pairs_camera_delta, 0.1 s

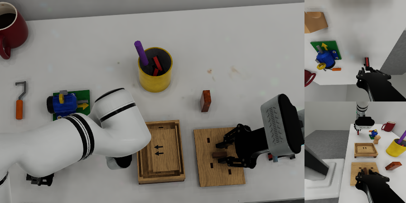R 152 108 788, -64 34 69, -6 -92 39, 26. L -242 137 759, -62 36 70, 9 92 -39, 27. Camera 795, 0 -39 -92

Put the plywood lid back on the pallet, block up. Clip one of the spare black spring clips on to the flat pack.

R: position x=-5 y=+2 z=+1 rotation rx=+0.1 ry=+0.1 rz=-0.2 grip=-26 | L: position x=-2 y=+3 z=+2 grip=-24
